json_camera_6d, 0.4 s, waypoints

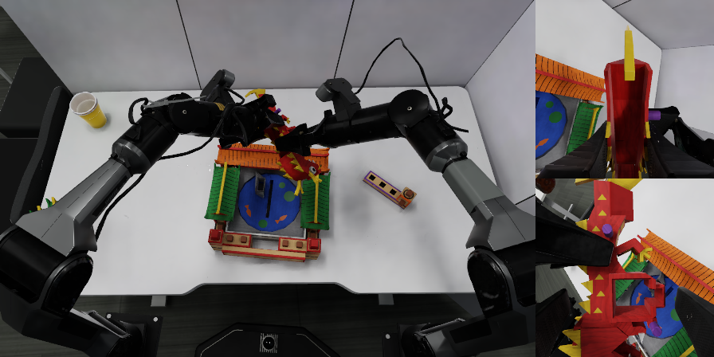R 57 -79 675, -77 9 63, 59 -27 76, 99. L 8 -103 676, 69 -4 72, 62 -47 -63, 29. Camera 852, -2 -42 -91
{"right": {"position": [0.057, -0.079, 0.675], "rotation": [-0.235, -0.960, -0.154, 0.588, -0.266, 0.764], "gripper": 0.099}, "left": {"position": [0.008, -0.103, 0.676], "rotation": [-0.360, -0.884, 0.297, 0.624, -0.465, -0.628], "gripper": 0.029}}

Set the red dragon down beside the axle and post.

{"right": {"position": [0.113, -0.069, 0.627], "rotation": [-0.319, -0.916, -0.243, 0.603, -0.394, 0.693], "gripper": 0.100}, "left": {"position": [0.008, -0.103, 0.676], "rotation": [-0.359, -0.884, 0.301, 0.619, -0.467, -0.631], "gripper": 0.000}}
